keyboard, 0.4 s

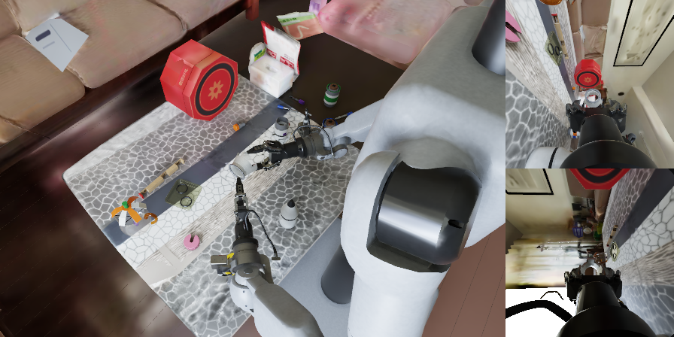R -18 825 613, -96 1 -29, 1 100 0, 80. L -38 821 516, -11 -1 99, 0 -100 -1, 88. Camera 992, 0 82 58, 100 0 0

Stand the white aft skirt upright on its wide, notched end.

R> x41 L> a6 f1 w20 q1
